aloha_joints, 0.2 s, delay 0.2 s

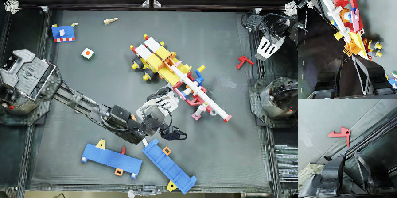R joints -76 -29 60 7 54 -41, 172 -407 75, 9 11 -99, 79 -62 0, 18. L joints -23 29 -7 65 76 14, -8 -51 166, 79 -40 -47, -11 66 -74, 20. Camera -362 5 993, 35 0 -93, 1 -100 0
[-0.400, 0.509, -0.126, 1.135, 1.334, 0.237, 0.33, -1.333, -0.513, 1.039, 0.115, 0.934, -0.717, 0.31]

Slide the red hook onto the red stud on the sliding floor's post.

[-0.400, 0.509, -0.126, 1.135, 1.334, 0.237, 0.33, -1.329, -0.463, 1.079, 0.115, 0.866, -0.715, 0.32]
